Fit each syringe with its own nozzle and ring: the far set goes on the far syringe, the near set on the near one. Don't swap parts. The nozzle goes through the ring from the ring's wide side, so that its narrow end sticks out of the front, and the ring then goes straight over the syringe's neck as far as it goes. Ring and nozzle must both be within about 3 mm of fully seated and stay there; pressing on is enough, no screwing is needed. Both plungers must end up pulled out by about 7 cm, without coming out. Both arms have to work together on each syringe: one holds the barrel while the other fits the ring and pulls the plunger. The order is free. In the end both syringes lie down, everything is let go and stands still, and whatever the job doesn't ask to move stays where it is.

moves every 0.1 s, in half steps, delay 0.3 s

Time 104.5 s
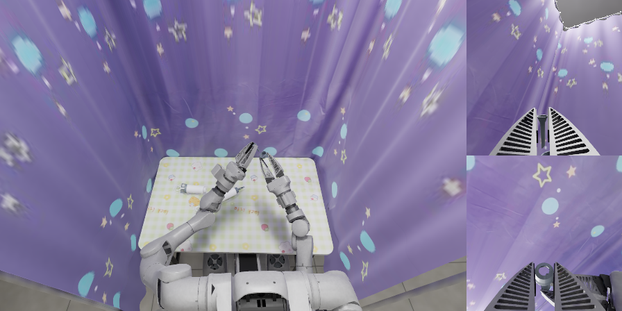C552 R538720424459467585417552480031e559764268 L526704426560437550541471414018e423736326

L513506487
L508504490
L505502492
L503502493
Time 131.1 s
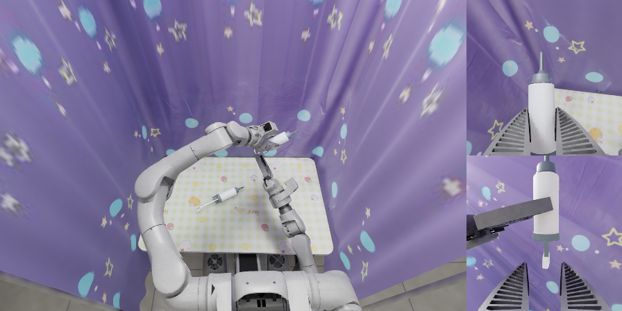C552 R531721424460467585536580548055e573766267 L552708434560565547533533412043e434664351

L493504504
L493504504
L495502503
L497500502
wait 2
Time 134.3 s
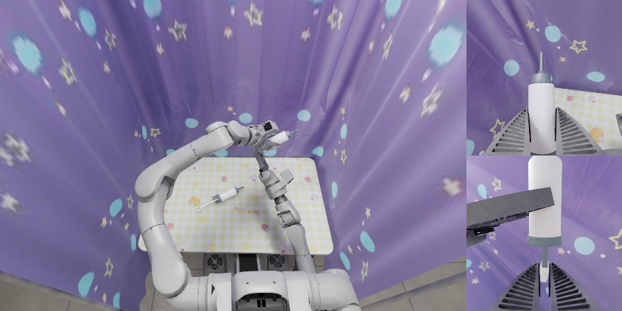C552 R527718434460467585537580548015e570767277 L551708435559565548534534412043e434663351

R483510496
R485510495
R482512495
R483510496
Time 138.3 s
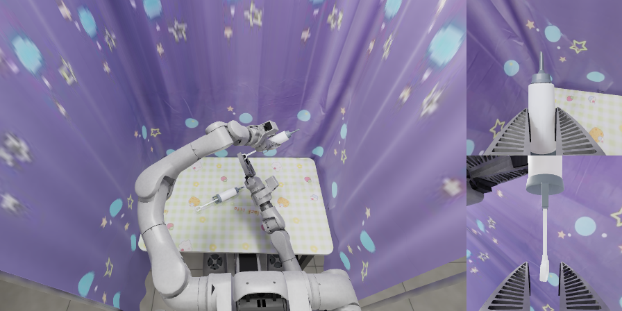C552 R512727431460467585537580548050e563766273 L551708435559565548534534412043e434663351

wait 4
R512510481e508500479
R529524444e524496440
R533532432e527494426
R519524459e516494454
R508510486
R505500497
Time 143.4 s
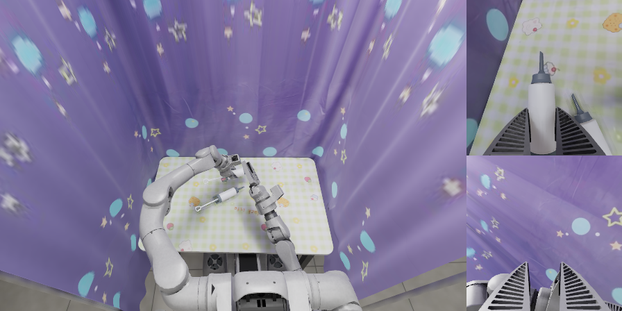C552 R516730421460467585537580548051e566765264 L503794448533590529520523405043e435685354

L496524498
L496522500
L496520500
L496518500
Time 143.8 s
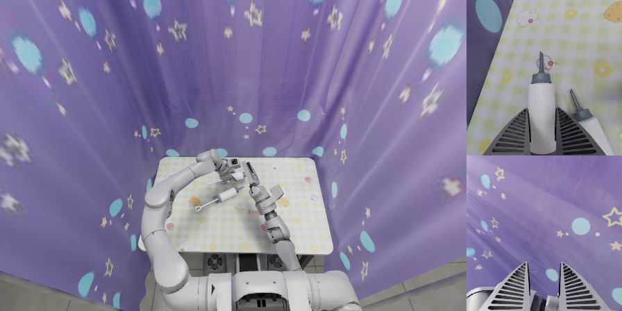C552 R516730421460467585537580548051e566765264 L502800446533590528520522404043e435689354

L494516499
L496516498
L494516499
L496512500
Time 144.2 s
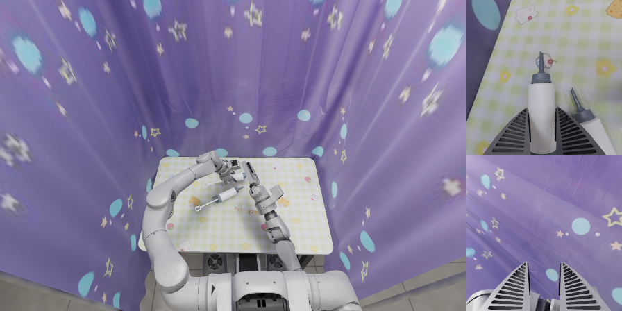C552 R516730421460467585537580548051e566765264 L502803447533590528520522404043e436691355

L496508500
L496506500
L494506499
L494506499
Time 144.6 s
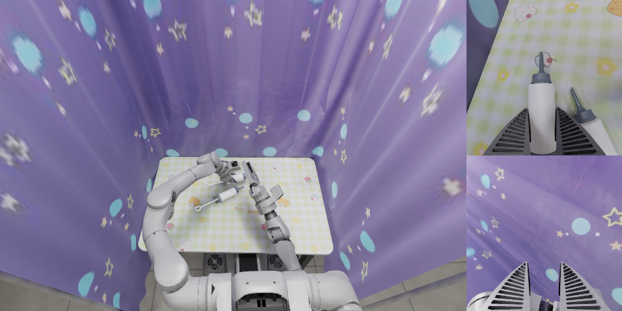C552 R517730421460467585537580548051e566765264 L502804446533590528520522404043e437692355

L496504500
hold
hold
hold
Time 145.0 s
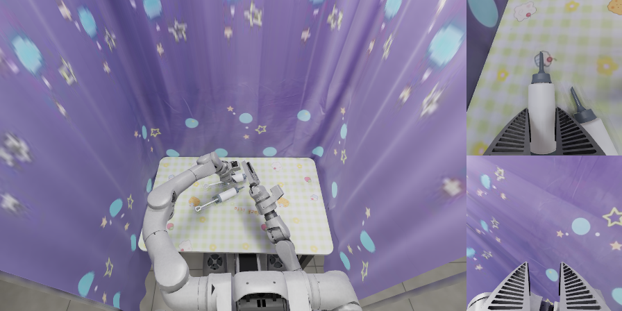C552 R517730421460467585537580548051e566765264 L502805446532590528520522405043e437692355

hold
L501504497500500500509
L501506497
L500508500
L498508501
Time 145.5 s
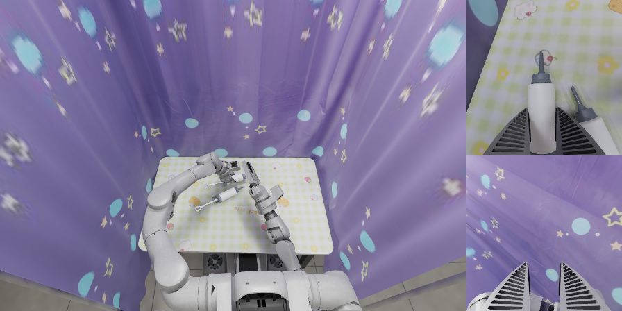C552 R517730421460467585537580548051e566765264 L501805447532591528520522405043e437692355

L499508503
L501506502
L501506502
L500506500
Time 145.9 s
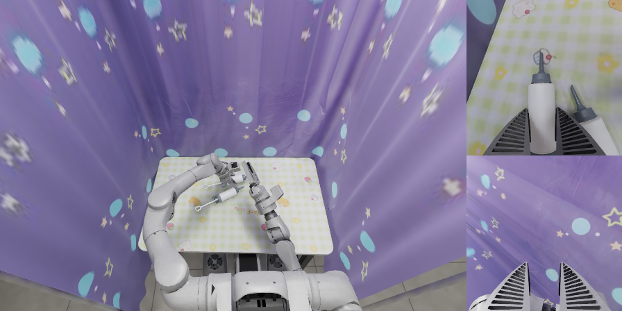C552 R517730421460467585537580548051e566765264 L501807446532591528520522404043e437693355

L498506501
L498506501
L498506501
L499506498
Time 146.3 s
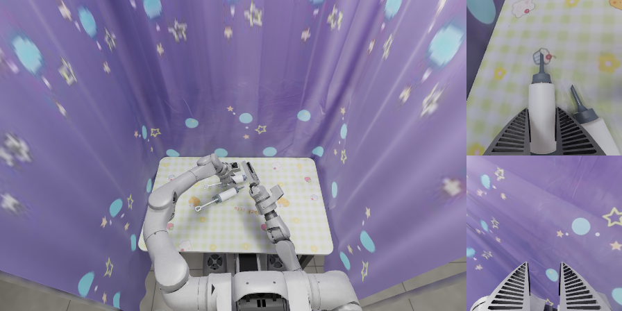C552 R517730421460467585537580548051e566765264 L502808446532590528520522405043e437693355

L497506499
L497506499
L498504501
hold
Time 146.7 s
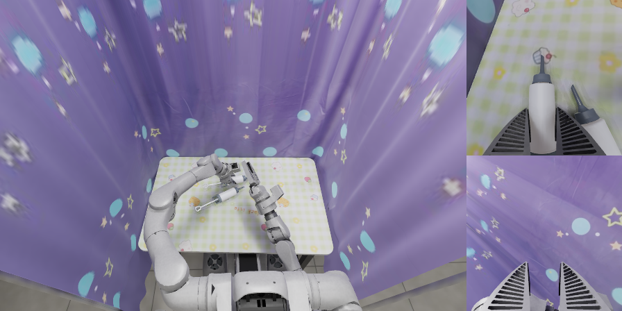C552 R517730421460467585537580548051e566765264 L502808446532590528520522405043e438694355

hold
L497504499
L499504498
L499502498
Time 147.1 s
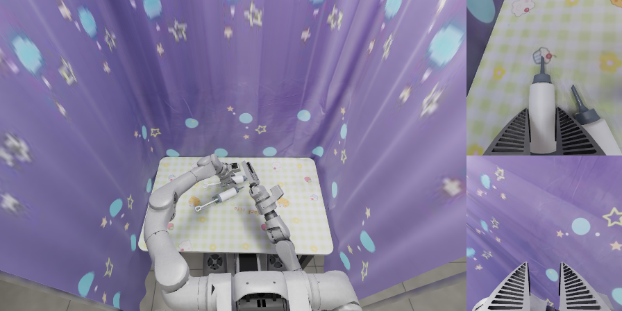C552 R517730421460467585537580548051e566765264 L502809447532590528520522405043e438694355

hold
L497502499
L497502499
L499502498
hold
hold
hold
L497502499498500501520
L497502499498500501520
L500498500500500500512
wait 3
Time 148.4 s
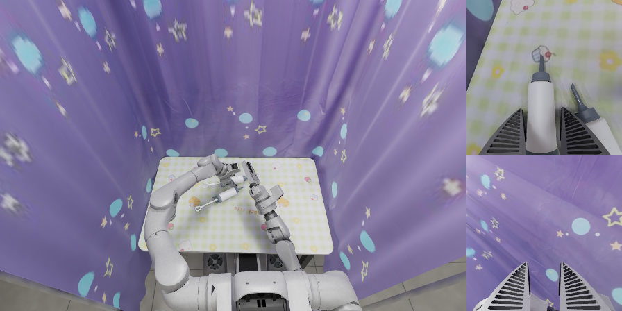C552 R517730421460467585537580548051e566765264 L501809446532591527519522404061e438694355

hold
L497482499
L492464495
L490442492
L490430488
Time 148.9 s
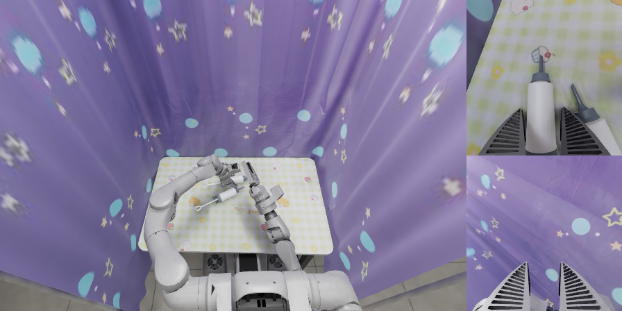C552 R517730421460467585537580548051e566765264 L501809446532591527519522404062e437693355

L491428489
L491432489
L495458492
L500484496
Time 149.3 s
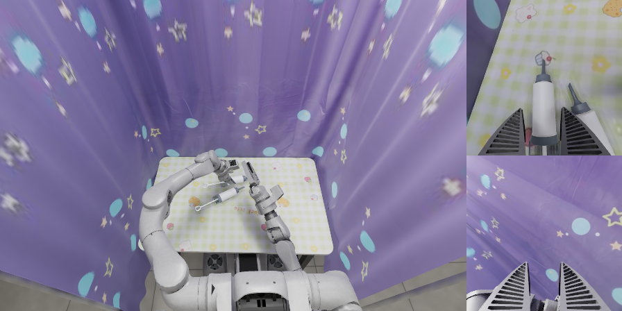C552 R517730421460467585537580548051e566765264 L499798445531591528519523405062e433688353

L504498495
L506500494
L504500495
L504500495
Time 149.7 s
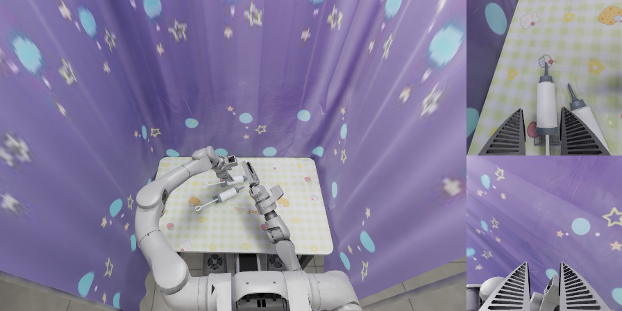C552 R517730421460467585537580548051e566765264 L498792444531591528519523405062e430684352

L502498496
hold
hold
hold
hold
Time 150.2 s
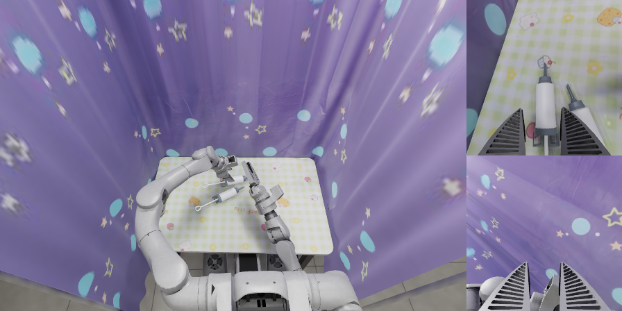C552 R517730421460467585537580548051e566765264 L498791444532591528520522405062e430684352

hold
hold
hold
hold
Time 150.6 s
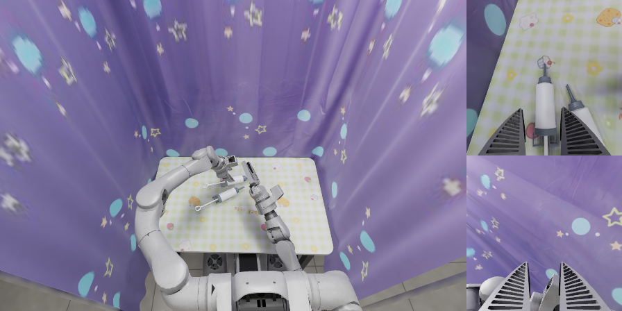C552 R517730421460467585537580548051e566765264 L498791444532591528519522404062e430684352

hold
hold
hold
hold
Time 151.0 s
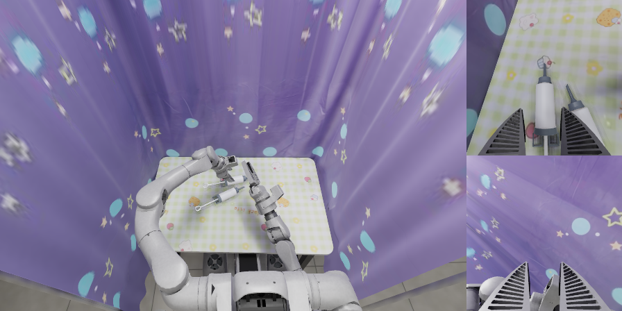C552 R517730421460467585537580548051e566765264 L498791444532591528519522404062e430684352

hold
hold
hold
hold
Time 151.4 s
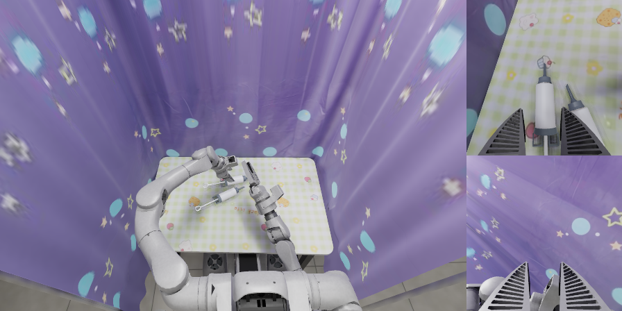C552 R517730421460467585537580548051e566765264 L498791444532591528519522404062e430684352

done
